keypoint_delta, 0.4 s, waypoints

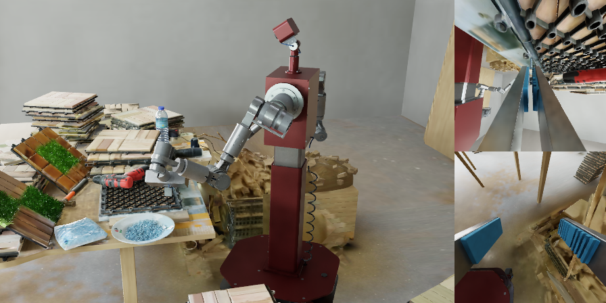R 13 922 2546, -68 70 24, 35 2 94, 74. L -208 779 1751, 7 56 82, -100 -1 9, 4. Base. Camera 868, 0 34 94, 100 0 0

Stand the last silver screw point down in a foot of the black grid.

R499500501501500500502500500 L500516490504500500496500500 B500500501
